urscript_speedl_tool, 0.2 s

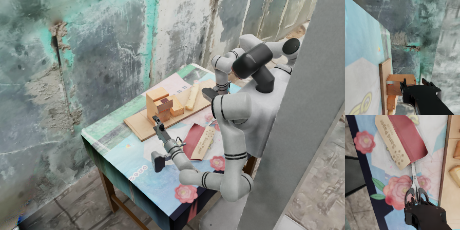R 265 976 1068, 17 98 13, -61 0 79, 26. L -74 889 884, -47 0 88, 0 -100 0, 63. Camera 1040, 0 69 73, 100 0 0

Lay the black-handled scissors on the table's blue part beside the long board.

speedl(in_tool([-0.140, 0.011, 0.031, -0.01, -0.04, -0.05]), a=5) # right
rq_move(255) # right
speedl(in_tool([0.000, 0.000, 0.000, 0.00, 0.00, 0.00]), a=5) # left
rq_move(0) # left
